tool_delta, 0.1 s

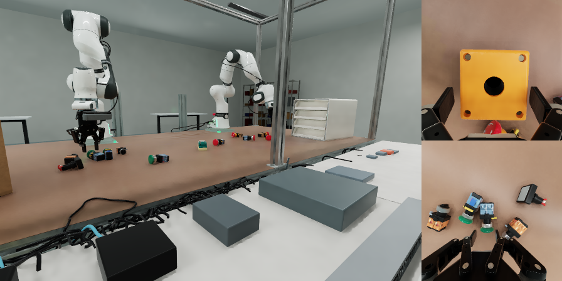R -547 203 914, 0 100 0, -50 0 -87, 54. L 507 187 1554, 23 97 -13, -50 0 -87, 88. Camera 245, 0 17 99, 100 -1 0

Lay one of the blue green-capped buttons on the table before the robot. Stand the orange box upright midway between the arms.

R506502512500499500499 L504504510499500501501
